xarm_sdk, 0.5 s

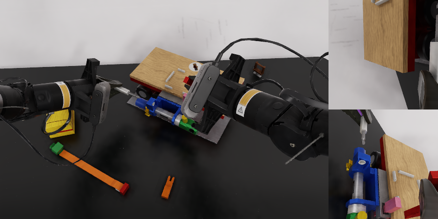R 380 -28 186, 74 55 -37, 65 -47 60, 11. L 458 146 98, 59 -65 -48, -41 26 -87, 12. Camera 14 19 567, 62 2 -78, -1 -100 -3
right.set_servo_cartesian([380.1, -28.3, 185.7, 121.9, -45.0, 103.0])
right.set_gripper_position(96)
left.set_servo_cartesian([458.3, 146.1, 98.1, -118.7, -6.6, -134.0])
left.set_gripper_position(98)

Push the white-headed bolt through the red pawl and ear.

right.set_servo_cartesian([388.3, 44.1, 189.9, 108.6, -44.3, 121.3])
right.set_gripper_position(0)
left.set_servo_cartesian([458.1, 146.0, 98.2, -118.6, -6.6, -134.0])
left.set_gripper_position(0)
